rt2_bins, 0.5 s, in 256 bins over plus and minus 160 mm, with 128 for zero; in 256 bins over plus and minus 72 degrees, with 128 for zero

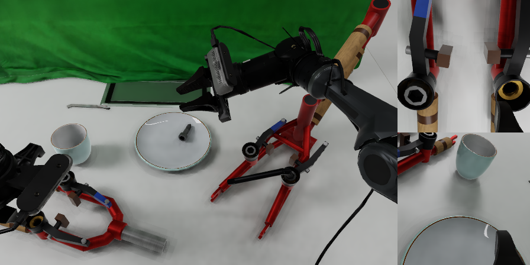R 470 53 149, -2 90 -44, 92 19 34, 34. L 245 299 106, 2 0 -100, -95 30 -2, 32. Camera 33 40 536, 67 -3 -75, 0 -100 3

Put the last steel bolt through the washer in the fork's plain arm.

0 128 128 128 128 128 128 168 128 128 128 128 128 128 175
